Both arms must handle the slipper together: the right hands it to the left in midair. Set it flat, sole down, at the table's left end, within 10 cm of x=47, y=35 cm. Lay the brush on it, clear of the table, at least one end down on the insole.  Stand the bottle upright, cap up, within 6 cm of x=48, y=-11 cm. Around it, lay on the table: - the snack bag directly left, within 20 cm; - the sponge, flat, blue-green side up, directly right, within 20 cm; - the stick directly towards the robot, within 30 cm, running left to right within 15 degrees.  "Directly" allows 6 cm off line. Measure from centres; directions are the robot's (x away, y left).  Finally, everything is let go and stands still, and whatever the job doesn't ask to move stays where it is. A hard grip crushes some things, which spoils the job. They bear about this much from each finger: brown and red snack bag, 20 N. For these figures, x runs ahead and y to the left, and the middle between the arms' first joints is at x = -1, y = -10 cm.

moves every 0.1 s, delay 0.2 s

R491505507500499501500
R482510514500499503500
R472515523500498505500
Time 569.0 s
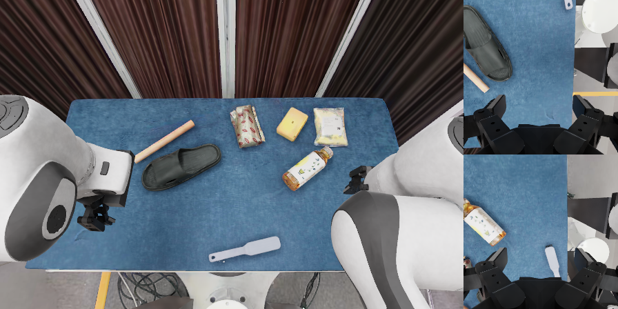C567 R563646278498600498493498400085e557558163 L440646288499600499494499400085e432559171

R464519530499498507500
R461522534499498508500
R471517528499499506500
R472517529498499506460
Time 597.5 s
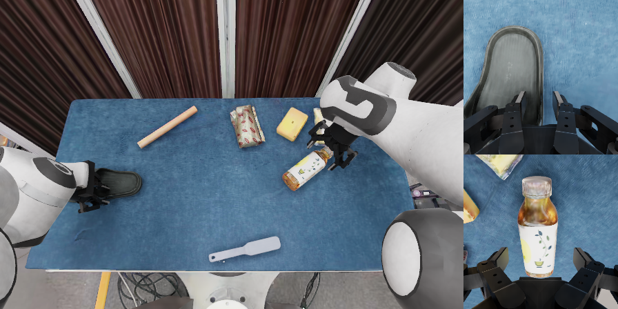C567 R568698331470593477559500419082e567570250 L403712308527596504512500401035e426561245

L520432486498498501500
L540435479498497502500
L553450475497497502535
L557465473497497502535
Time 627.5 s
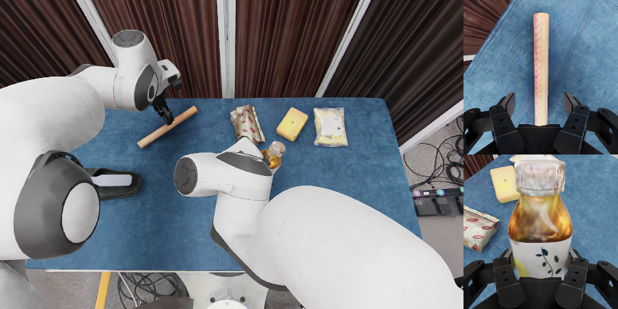C567 R522687318553578533558495419058e541559227 L446701372500600500561500421062e435580269

R454491522524503475490
R453497522524502476490
R462505524521502480490
R472510525519502483490
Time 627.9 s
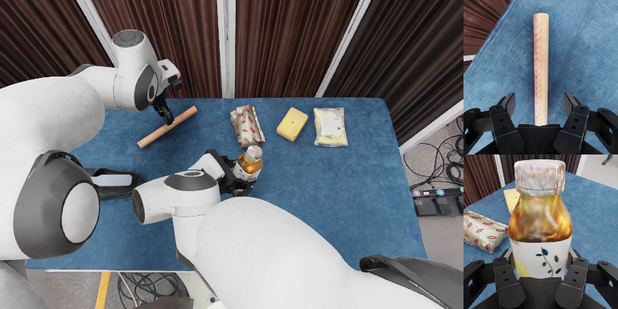C567 R511686317568559543557494418058e529564230 L446701372500600500561500421062e435580269

R484509526515502488490
R491505526513502492490
R494501525512502495490
R494497523511501496490
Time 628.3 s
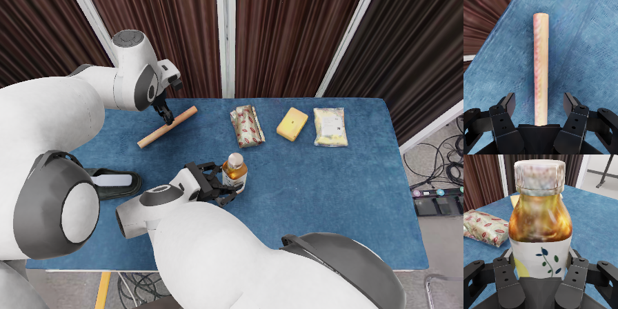C567 R504692317575546548556494417058e517573235 L446701372500600500561500421062e435580269

R494491522511501496490
R494491521510501496490
R494491521510501496490
R495492521510500496490
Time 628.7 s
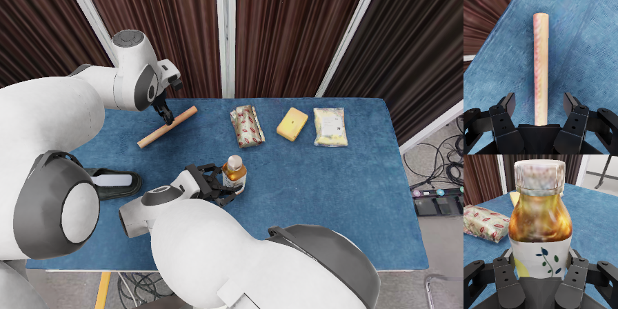C567 R504698318576545547555494417058e514578238 L446701372500600500561500421062e435580269

R495491520510500496490
R495493519510500496490
R495496519510500497490
R495499519510500497490
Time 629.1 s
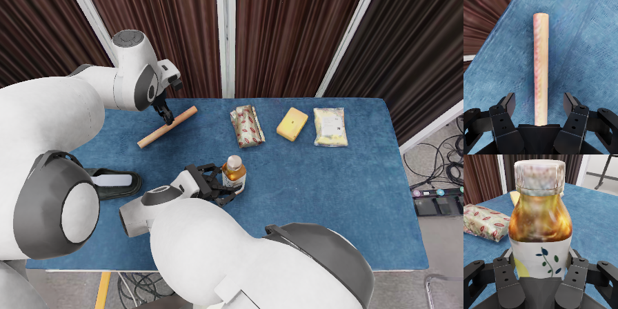C567 R504699318576544547555494417058e514579239 L446701372500600500561500421062e435580269

R495500519510500497490
R495500518509500497490
R495500518509500497490
R495500518509500497490
R495500518509500497490
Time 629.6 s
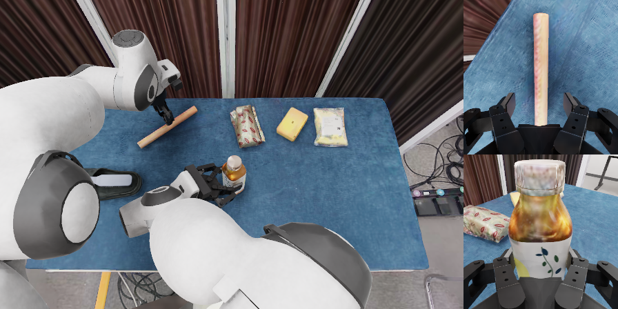C567 R504699318577543548555495417058e513579239 L446701372500600500561500421062e435580269

R495499518509500497490
R495500517507500498490
R495499513505500499490
R496499508
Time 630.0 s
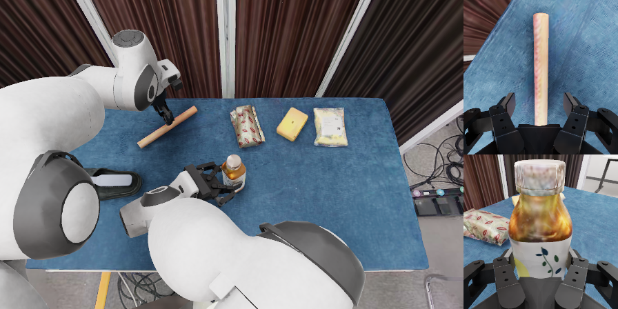C567 R504699320577540549555497416058e512581239 L446701372500600500561500421062e435580269

R497499504
R498499501
R499499499
R499499498
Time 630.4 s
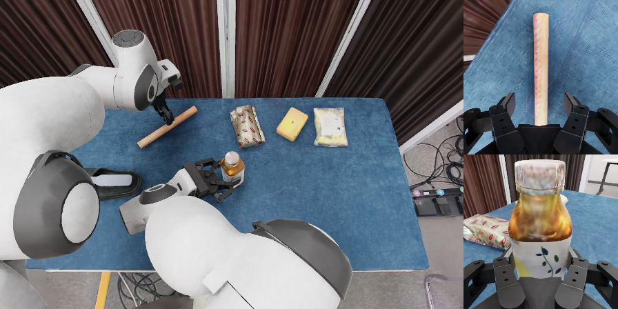C567 R503699323578537551554500416058e510583240 L446701372500600500561500421062e435580269

R499499498
R499498498
R499498498
R499498498
R499498498
R499499498
R500499498
R500499498
R500499498
R500499498
R501499498
R502499498
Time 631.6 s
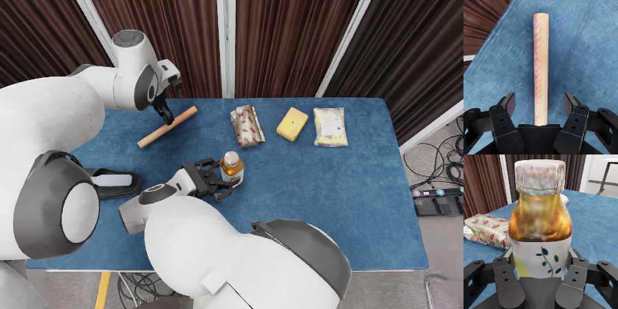C567 R502699323578537551555500416058e510583240 L446701372500600500561500421062e435580269

R502499498
R503499498
R503499499
R503499499
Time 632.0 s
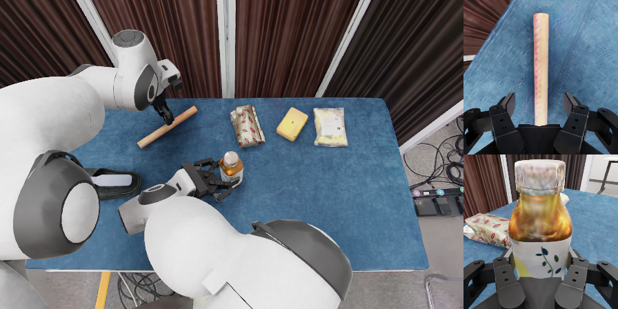C567 R502699323577538551555500417058e510583240 L446701372500600500561500421062e435580269

R503499499
R503499500
R502499500
R502499500
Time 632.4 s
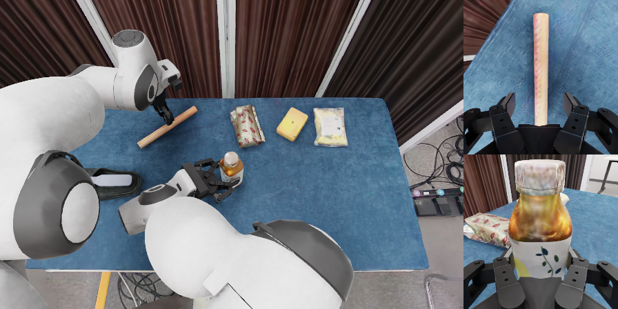C567 R502699323577538551555500417058e511583240 L446701372500600500561500421062e435580269

R502499500
R502499500500501499527
R502499500500501499527
R502499501500501499527
R501499501500501499521
R500500500500500500512
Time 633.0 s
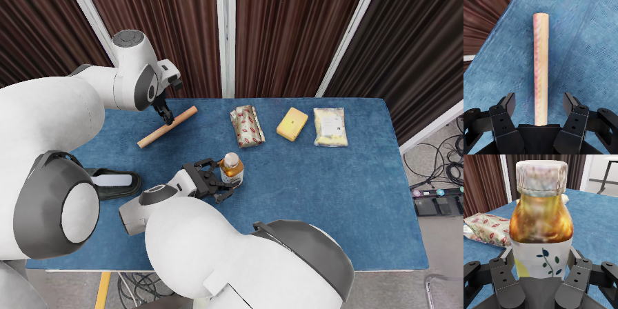C567 R502699323577538551555500417064e511583240 L446701372500600500561500421062e435580269

hold
hold
hold
hold
